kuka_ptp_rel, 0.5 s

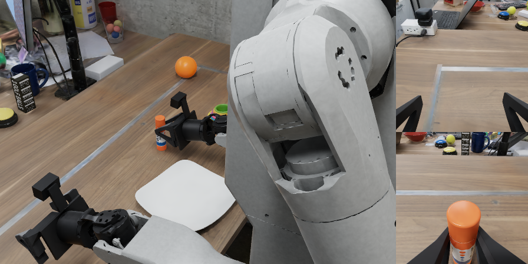R joints 26 -5 1 112 -5 -13 -3, 482 -231 67, 96 0 -29, 0 -100 0, 27. L joints -30 3 3 -127 5 27 0, 451 243 147, 94 -1 -35, 0 -100 2, 89. Camera -124 648 801, 40 -72 -57, -87 -49 0

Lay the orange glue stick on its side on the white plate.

R: PTP_REL {A1 0.41, A2 -5.13, A3 0.87, A4 4.00, A5 2.74, A6 -5.27, A7 3.23}
R: GRIP(12.4)
